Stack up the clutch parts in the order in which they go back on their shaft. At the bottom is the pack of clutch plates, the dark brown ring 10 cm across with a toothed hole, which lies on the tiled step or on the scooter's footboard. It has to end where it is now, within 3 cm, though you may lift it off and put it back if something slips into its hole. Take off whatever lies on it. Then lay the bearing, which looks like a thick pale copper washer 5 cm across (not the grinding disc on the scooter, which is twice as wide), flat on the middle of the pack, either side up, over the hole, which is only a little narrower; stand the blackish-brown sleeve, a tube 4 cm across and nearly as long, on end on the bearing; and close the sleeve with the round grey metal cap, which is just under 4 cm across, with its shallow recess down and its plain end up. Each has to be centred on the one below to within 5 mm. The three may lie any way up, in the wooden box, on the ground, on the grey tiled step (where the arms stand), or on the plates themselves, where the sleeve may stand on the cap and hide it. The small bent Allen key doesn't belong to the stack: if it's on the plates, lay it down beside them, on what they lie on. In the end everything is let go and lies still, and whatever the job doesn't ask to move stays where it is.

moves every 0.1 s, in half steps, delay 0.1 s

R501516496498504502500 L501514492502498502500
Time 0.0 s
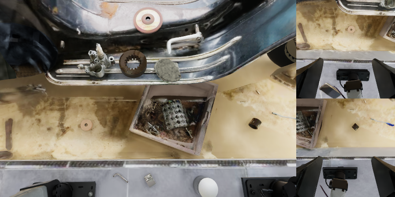C572 R615576295498589545600501501087 L426578291496588548600502506087

R502534490497506505500 L501528482507496503500
R504560485495512509500 L504548475507494503500
R506564483498516510500 L506548475513492506500
R504550487504518512500 L504540487517492506500
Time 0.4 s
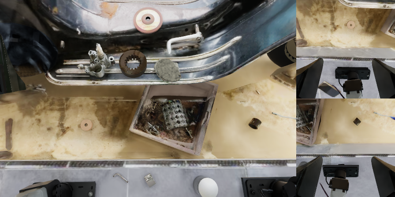C572 R615585293497593537600503499087 L427587287496590544600501507087

R503550495506518511500 L503548495515494506500
R504556497506518513500 L501554504513494504500
R503566495502520514500 L503564504509494505500
R502544500506516511500 L501542508511494504500
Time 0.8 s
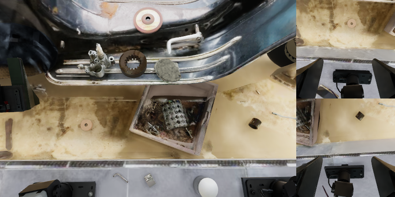C572 R617598290496594533599507491087 L428599283494590543600503508087

R501544504505516509481 L501540510511496504500
R503550504505516509481 L501546508511496504500
R504566499502518512488 L504564501507498503500
R502546502501516510500 L503544504507498503500
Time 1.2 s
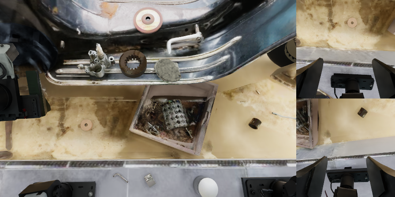C572 R618609289495596529598510484069 L429610281493591542600504508087

R503546504501516510500 L501544508507498503488
R503554506502516512500 L501548508507498503488
R506578497494518513500 L506566499503498504493
R504560499496516513500 L504546501503498504500
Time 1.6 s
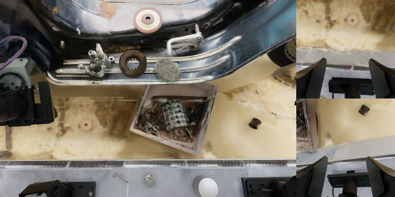C572 R620619288494596527596513477068 L430622279493592539600504508075

R503562504496516513500 L505544503503500504500
R505566503496516513500 L503550506503500504500
R503582495494518513500 L505570495496500503500
R502564498494516511500 L504552497
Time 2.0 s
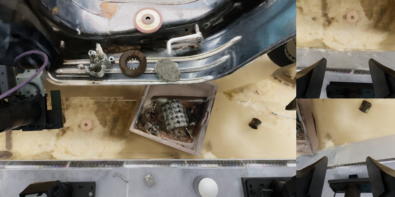C572 R622631287491597523594515469068 L431632277493593535600505506075

R502562498496516511500 L504554497496500503500
R504566501498518510500 L503560495496500503500
R505582493494520513500 L506576485490502503500
R503564493496518513500 L504558489492500503500
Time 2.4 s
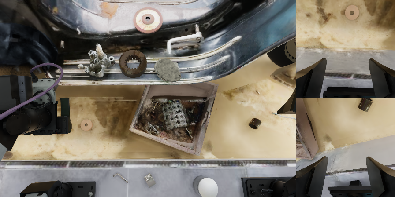C572 R623642285490598519591517462068 L432643274493595530600506504075

R504562497498518512500 L505554491494500503500
R506566499498518510500 L504558489496500503500
R505582493494520513500 L505574477492502503500
R501564492494516513500 L503556481494502503500
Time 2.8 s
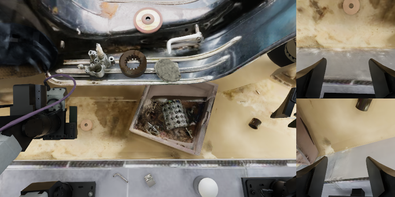C572 R625654284487598515587518455068 L434654270493597524600507502075

R503562491496518513500 L504554485499502504500
R505566493496520511500 L504558487501500504500
R504582485492522513500 L504574475497500505500
R498564484492518513500 L501556482
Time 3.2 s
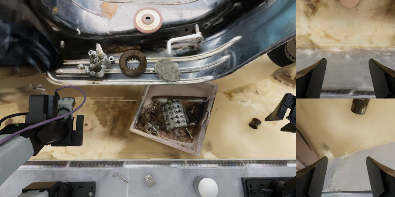C572 R627666282485598513583520448068 L435664265493598519600507499075

R510560497494518513500 L500554502509496505500
R522560509494520513500 L501560518521492505500
R528566512490522516500 L502572516521488503500
R534562535492518513500 L501556546531484501500
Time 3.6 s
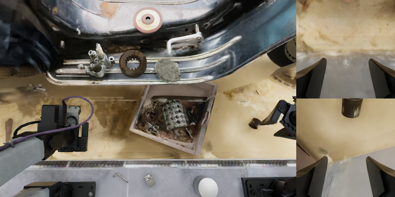C572 R629678279481598507577520440068 L435675260492598518600508500075

R535554557495514509500 L497536589545480501500
R524536551499510508500 L496514598547482501500
R512530543501508506500 L495510600542484500500
R501524530499506508500 L496508594538486498500
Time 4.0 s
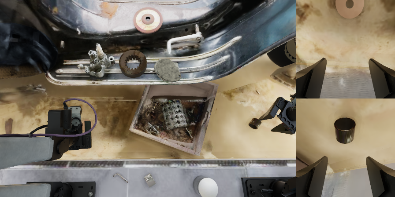C572 R636687286479598506574520436068 L435683267490595530599508508075

R498522529499506506500 L494508582530488499500
R498518525499504506500 L494508580526490500500
R495514519499504506500 L494508580524492500500
R492512517499504506500 L493510572520492501500
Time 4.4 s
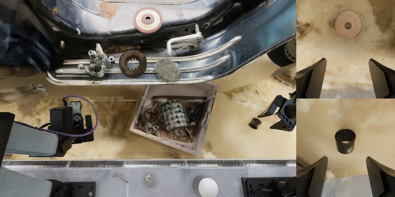C572 R638691290480598507573520434068 L436686275490591539599506512075

R490508512499504506500 L494506554516492502500
R484504500495502509500 L493504546512494500500
R483502492493502509500 L492506542510494500500
R482502489491502509500 L493508537508496501500
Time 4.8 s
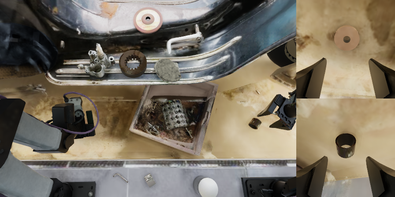C572 R638692291480598508573520434068 L435688280489589543599505513075

R480502489491502509500 L493508523506496499500
R482500489491502509500 L496504513504496499500
R482500491493502509500 L497502505502496498500
R482500491493502507500 L498502502
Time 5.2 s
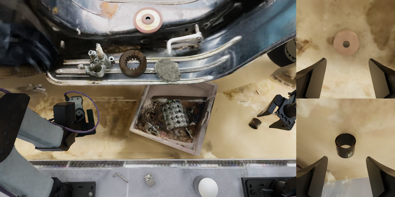C572 R638693291480598508572520434068 L435689281489589544599505513075

R482500491493502507500 L498502502
R482500491493502509500 L498502502
R482500491493502509500
R482500491493502507500
R482500491493502507500
R482500491493502509500
R482500491493502509500
R482500491493502507500
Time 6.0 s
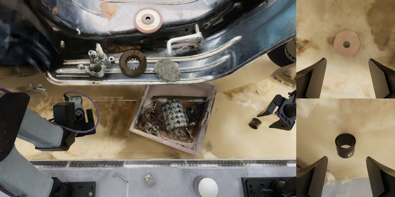C572 R638693291480598508572520434068 L435690281489589544599505514075

R482500491493502507500
R482500491493502509500
R482500491493502509500
R482500491493502507500
R482500491493502507500
R482500491493502509500
R482500491493502509500
R482500491493502507500
R482500491493502507500
R482500491493502507500
R482500491493502509500
R482500491493502509500
R482500491493502507500
R484498490493502507500
R484498490493502507500
R484498490493502507500
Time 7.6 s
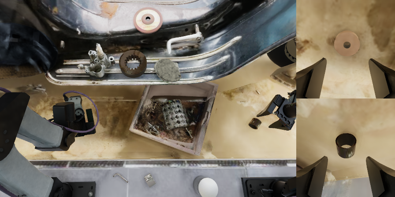C572 R638693291480598507572520434068 L435690282489589544599504515075

R484498490493502507500
R484498490493502507500
R486510498497500507500 L497506521504500501500
R484522504501496504500 L496510541510500500500
R481540507 L495520545510498500500
R484550513502494502500 L493524537508498501500
R486548512500496502500 L495526523
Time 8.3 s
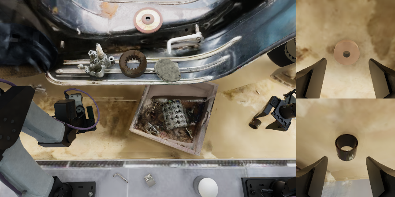C572 R635697290478597505573520435068 L434693286489588546599504516075

R492544513 L498524514
R496532513502498502500 L498520510502500502500
R495526509 L498518510
R497514507 L499516506500500500500
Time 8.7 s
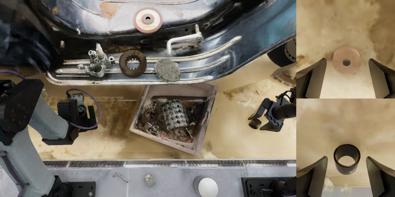C572 R633704290477597503574519436068 L434697288489588546599504517075

R497508509 L500514500
R499504508 L500508498
R497502507
R497502505501500504460 L500500500500500502460
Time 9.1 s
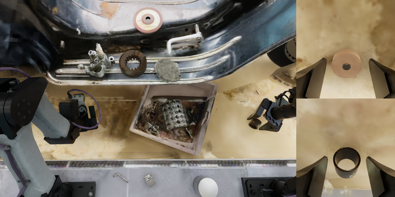C572 R633705290478597504574519436068 L434699288488588545598504517075

R497502505500500502460 L500500500500500502460
R497502505501500504460 L500500500500500500460
R497502505501500504460 L502500500500502500460
R497502505501500504460 L502500500500502500460
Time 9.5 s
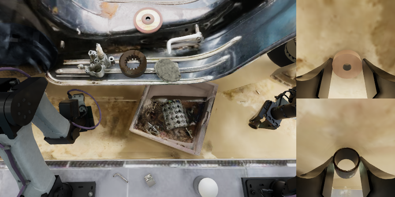C572 R634705290478597504574519436041 L434699288488588545598505517052

R497502505501500504460 L500500500500500500460
R494488499 L505486491
R491474493 L507472481
R483444478 L526448460494500501490
R474416461499498504490 L546424443490500501490
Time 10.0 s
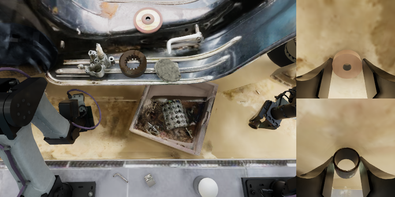C572 R633704289477597503574519436041 L434698287488588546598504517052

R468396462503490504490 L563428434484502504490
R468394476507484503490 L563446424477498508490
R460400476507478505490 L555466411470494513490
R461426471503480506490 L529482413470490513490
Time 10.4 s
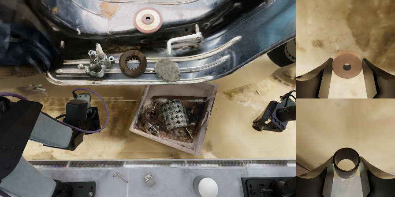C572 R630692286478597506576521438041 L446686283491589546599504512052

R445416474507472505490 L530466406469490523490
R432400478512464502490 L540444403469490533490
R414382483520458499490 L548404418476494542490
R409376489528456498490 L534378430481490547490
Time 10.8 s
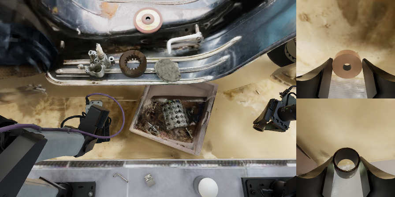C572 R622680285478597508584523451041 L457681272486593535599512508052

R406386480530460498490 L499364456484482545490
R404396468528462500490 L477358471484478545490
R405408458529464502490 L471360492488480538490
R406414455529466504490 L479360507491484532490
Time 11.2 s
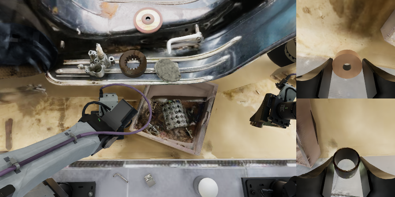C572 R609663286479596521593526473041 L468665273477591533597520511052

R420432455525472504490 L483376511491488524490
R434446461521478505490 L483394511493492519490
R444458464517482506490 L481410509492492517490
R461474471511488506490 L471438498491494520490
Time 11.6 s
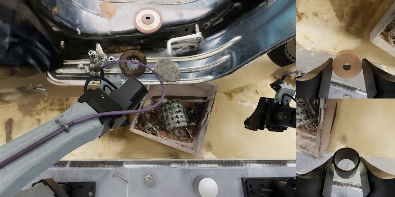C572 R594649281473591533596529498041 L474644282473590533596522519052

R464472477513488506490 L476442504492494517490
R463468481515486508490 L483440509494494515490
R453460481519482507490 L493428523498492510490
R463466485517486508490 L491440518497494509490
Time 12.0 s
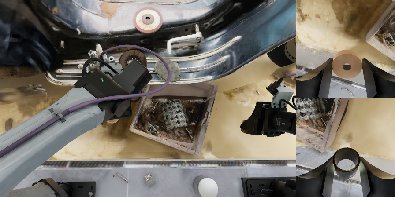C572 R587644278469588537595530509041 L476635288472590533595522521052

R456454488522482509490 L496430525499494506490
R446442492526478510490 L503416534500492502490
R429418497532470511490 L516394552505492495490
R424402507535468515490 L521386560507490491490
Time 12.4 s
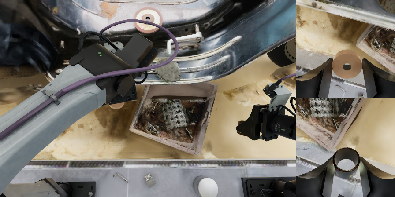C572 R579638275461583541592531524041 L481623298475589537595516526052

R419386524535466515490 L516392554506490489490
R413374537537466515490 L514400554504490489490
R417384541534468513490 L509426547502492490490
R429404541528474510490 L507446544502492490490
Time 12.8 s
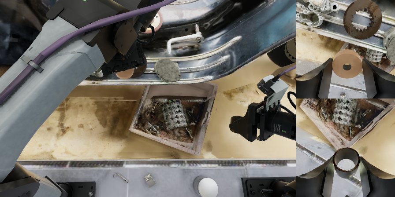C572 R566623277449574543584531544041 L488604314484587547595501532052

R440418541527478508490 L506464540501492492490
R457434535523482507490 L501480520497494496490
R457432535526484508490 L504516516494496499490
R456430541527484508490 L504548514488498502490
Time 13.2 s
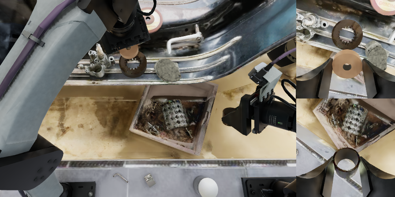C572 R558616280444572542579530554041 L490598324487585551593493535052

R450424544529482508490 L508566523486498504490
R448422546530484510490 L508584525487498506490
R452426546530486510490 L509580519489498506490
R458432543528488510490 L508560511492498503490
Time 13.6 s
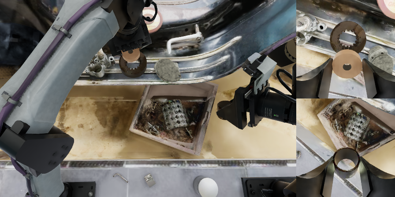C572 R554611283442570541576528559041 L491608327484588545593498536052

R466440540528490510490 L505552505494498503490
R471442535526490510490 L502548502494500503490
R475444532526492510490 L500548498492500503490
R475444532526492510490 L500540498494500503490
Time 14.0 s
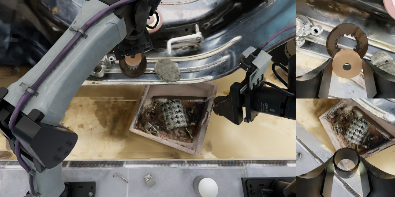C572 R550609286441569540573526563041 L492617328483589541593501536052

R476446528524492511490 L500534498494500503490
R476446528524494511490 L497530496494500503490
R476446528524494513490 L497526496494500503490
R478448526524494513490 L495516497497498505490
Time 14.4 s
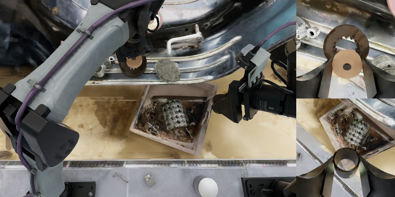C572 R549608287440569540573526564041 L492621329482590540593502536052

R480450527522494511490 L494508501
R482450525522494511490 L494500503501498504490
R482450525522494511490 L494496501
R483452523522496511490 L494490501
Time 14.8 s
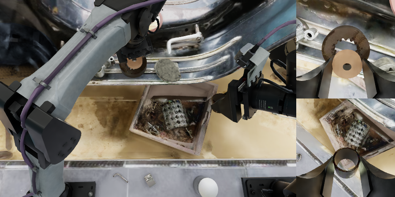C572 R549608287440569541572525564041 L492623329482590539593503536052

R481452523522496511490 L494490501
R483452523522496511490 L494490501
R483452523522496511490 L494488501
R483452523522496511490 L494490501
R483452523522496511490 L494490501
R483452523522496511490 L494490501
R483452523522496511490 L494488501
R483452523522496511490 L494490501
R485454522520496511490 L494488501
R489460518518498509490 L494490501
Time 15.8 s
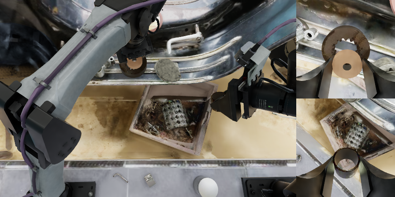C572 R548606288439567542571524566041 L492623329482590539593503536052

R493472509511498506490 L492490501
R497480505507498505490 L494490501
R496482503507498505490 L494490501
R496482503507498505490 L494490501
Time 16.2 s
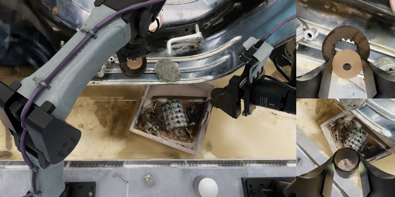C572 R547604289437564544571523567041 L492623329482590539593503536052

R498482502507500505490 L494490501
R498482502507500505490 L494490501
R498484500505500503490 L494490501
R498484500505500503490 L494490501
R498484500505500503490 L494490499
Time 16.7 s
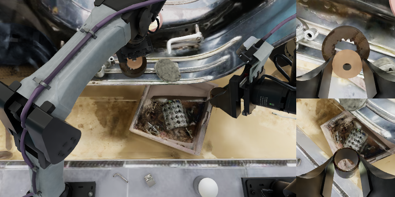C572 R547604290437564544570523567041 L492623329482590539593503537052

R500484502505500503490 L493492497
R500484502505500503490 L493496497
R500484502505500503490 L495496497
R500484502505500503490 L495496495
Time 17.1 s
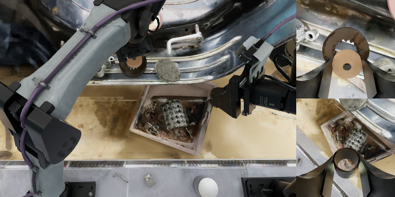C572 R546604290437564544570523567041 L492623330481590540593503537052

R500484500505500503490 L495494497502500500490
R500486500 L493492497
R500488500 L490480500506498497490
R500490500 L488470500510498497490
R500490500 L486478502510496497490
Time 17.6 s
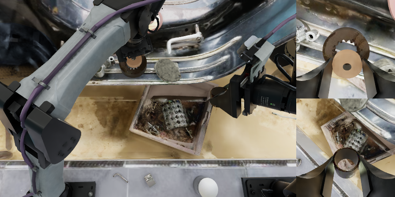C572 R546603290437563545570523567041 L492623330481590540593503537052

R500490500 L486484502508496497490
R500492500 L490496503506498497490
R500494502 L492504501502498500490
L496502499
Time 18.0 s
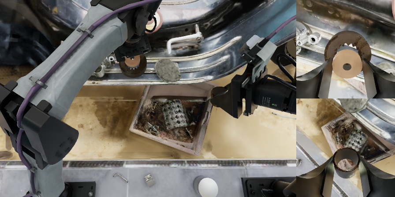C572 R547602289436562545570523568041 L490623331481589541592502539052

L498504498500500500490
L498510498
L498512498498500502490
L497518496
L497522496496500503490
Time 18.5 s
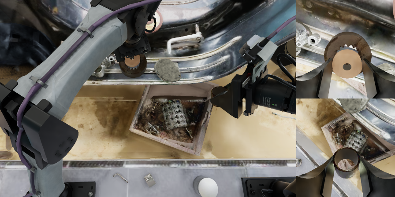C572 R547602290436562545570523568041 L490624331481589541592502539052

L497524496
L497522494
L500518498
L502512500498500500490
L502512500
L502512500
L502512500
L502512500
L502512500
L502512500
L502512500
L500510500
